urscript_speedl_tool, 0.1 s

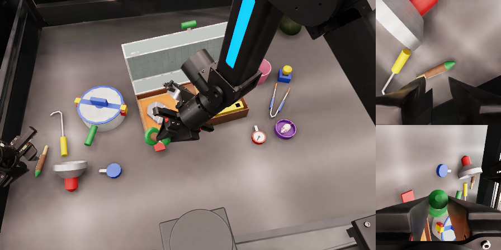R -56 572 278, -67 72 -18, -71 -69 -12, 22. L -393 648 244, 4 97 25, -60 22 -77, 31. Camera 713, 0 88 48, 100 0 0

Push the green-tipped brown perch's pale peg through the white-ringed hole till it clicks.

speedl(in_tool([0.000, 0.000, 0.000, 0.00, 0.00, 0.00]), a=5) # right
rq_move(255) # right
speedl(in_tool([0.000, 0.004, 0.005, 0.00, 0.05, 1.25]), a=5) # left
rq_move(158) # left
